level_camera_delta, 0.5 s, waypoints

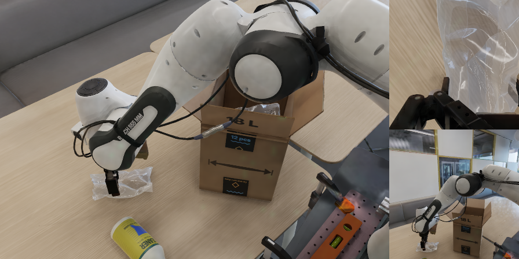R -222 851 639, 1 100 0, 19 0 -98, 71. Camera 877, 0 71 71, 100 0 0

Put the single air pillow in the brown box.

R498502501500500500430
